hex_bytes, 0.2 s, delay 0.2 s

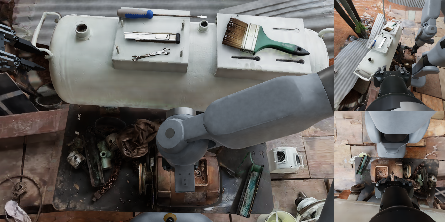R 34 792 144, 0 100 -1, -100 0 -2, 14. L -279 512 333, 56 81 16, 28 0 -96, 42. Camera 1013, 0 92 38, 100 0 0

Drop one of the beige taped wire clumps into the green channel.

78056C7CE7E4874993FFF800800800800800800941
